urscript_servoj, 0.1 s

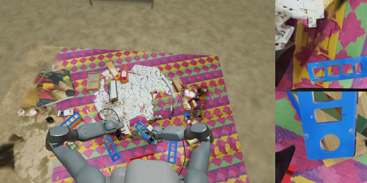R joints 5 66 -97 83 103 -36 24, 355 -102 56, 1 2 -100, 74 -67 -1, 101. L joints -9 -36 87 -100 -61 42 5, 363 201 152, 7 -15 -99, -89 -46 1, 101. Camera 75 45 1513, 47 2 -88, 6 -100 1
servoj([0.0880, 1.1523, -1.6943, 1.4415, 1.7897, -0.6336, 0.4119]) # right
rq_move(0) # right
servoj([-0.1490, -0.6300, 1.5243, -1.7490, -1.0591, 0.7273, 0.0896]) # left
rq_move(0) # left

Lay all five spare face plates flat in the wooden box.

servoj([0.0934, 1.1865, -1.7174, 1.3975, 1.7909, -0.6492, 0.3833]) # right
servoj([-0.1970, -0.6742, 1.5804, -1.7289, -1.0790, 0.7301, 0.0906]) # left
